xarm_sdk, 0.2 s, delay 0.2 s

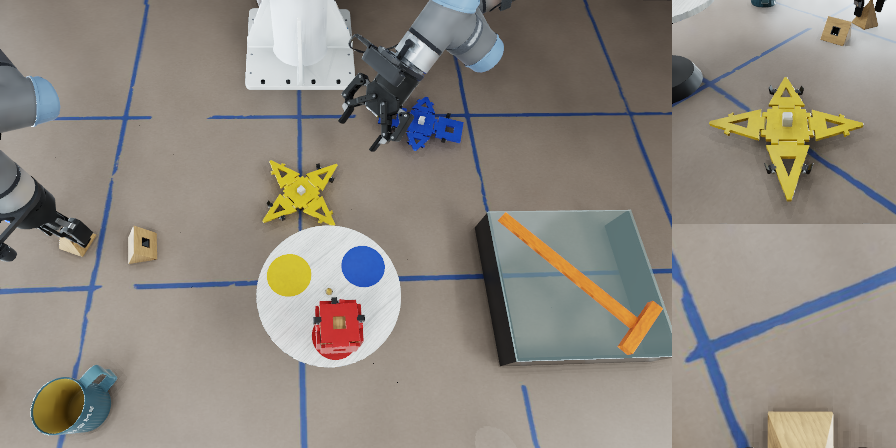R 500 -448 33, 0 0 -100, -38 -93 0, 70. L 322 112 88, 45 -55 -71, -78 -63 0, 88. Camera 846 8 819, -41 7 -91, 5 100 5
right.set_servo_cartesian([500.4, -448.0, 33.3, 179.9, 0.1, -22.2])
right.set_gripper_position(680)
left.set_servo_cartesian([322.1, 112.0, 87.6, 179.7, -45.1, -50.6])
left.set_gripper_position(850)

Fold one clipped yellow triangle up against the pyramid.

right.set_servo_cartesian([500.5, -447.0, 31.3, 179.9, 0.2, -22.1])
right.set_gripper_position(636)
left.set_servo_cartesian([322.3, 111.9, 87.4, 179.7, -45.1, -50.6])
